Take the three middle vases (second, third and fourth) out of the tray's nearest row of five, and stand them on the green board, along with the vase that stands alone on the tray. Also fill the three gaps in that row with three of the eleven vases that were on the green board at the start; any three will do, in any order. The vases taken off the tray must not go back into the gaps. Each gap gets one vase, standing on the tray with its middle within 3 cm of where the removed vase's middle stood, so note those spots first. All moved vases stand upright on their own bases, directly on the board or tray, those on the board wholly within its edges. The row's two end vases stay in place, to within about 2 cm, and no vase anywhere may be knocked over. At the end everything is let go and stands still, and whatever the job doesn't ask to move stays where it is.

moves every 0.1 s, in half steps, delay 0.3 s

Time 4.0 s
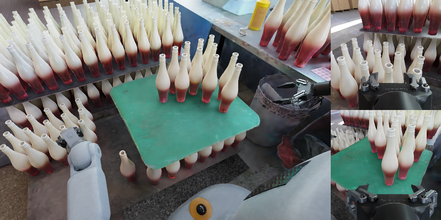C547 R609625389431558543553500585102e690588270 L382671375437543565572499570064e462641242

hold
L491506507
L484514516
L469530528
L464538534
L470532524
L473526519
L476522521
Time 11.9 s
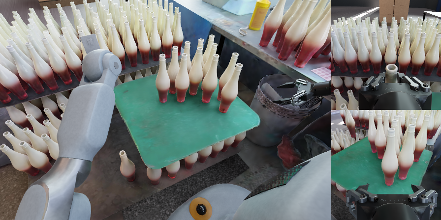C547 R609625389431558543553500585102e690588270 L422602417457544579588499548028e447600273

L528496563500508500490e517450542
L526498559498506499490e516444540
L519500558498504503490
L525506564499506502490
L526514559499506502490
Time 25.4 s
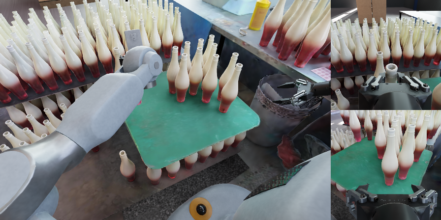C547 R609625389431558543553500585102e690588270 L460597415470544585594500533028e442573270

L442508461500490500490
L443516462500490500490
L443524462500490500490
L443528462498492499490
L443534462498492499490
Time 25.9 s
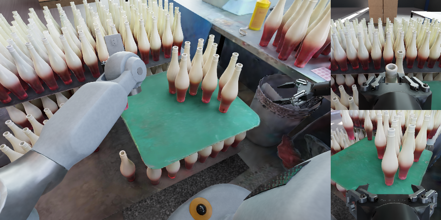C547 R609625389431558543553500585102e690588270 L444598405463543582591500541028e438574261

L444538465497490501490
L449542465497490501490
L450546466498492499490
L449550465498492499490e496532467
L451552464498490499490e496534472
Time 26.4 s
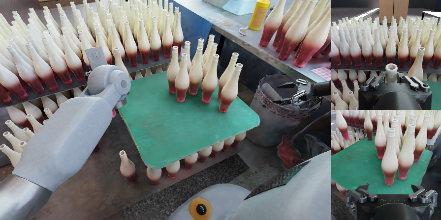C547 R609625389431558543553500585102e690588270 L430603396456543579587500549028e436577251

L455550466498490499490
L452546467498492499490
L452548467498492499490
L449552465498490499490
L451554464498490499490
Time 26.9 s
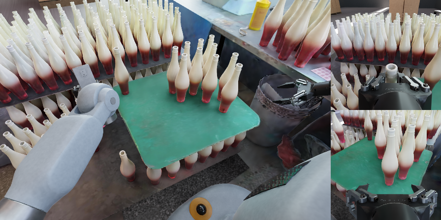C547 R609625389431558543553500585102e690588270 L417613388450543575583499556028e435582244

L451552464497492501490
L450554466496492500490e502528478
L447554469497490498490e502530480
L450552471499490497490
L448550474500492500490
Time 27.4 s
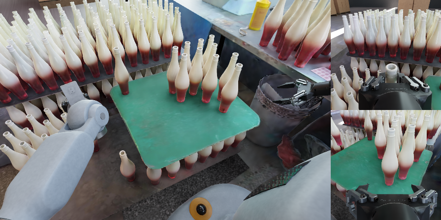C547 R609625389431558543553500585102e690588270 L404623381444543571579500562028e434585238

L447554476498492499490
L447558476498492499490
L446558485497492501490
L445560491497492501490
L448560497498494499490
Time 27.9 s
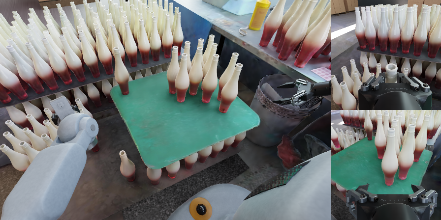C547 R609625389431558543553500585102e690588270 L391634375439543567574499567028e435590235

L453560509e508534526
L453560521e510536538
L459556527
L464556530
L467560532
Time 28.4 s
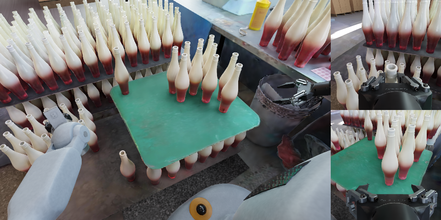C547 R609625389431558543553500585102e690588270 L378647376437543564571500570028e436596240

L476562530
L484568516
L485576505
L488584500
L491576499e523542520
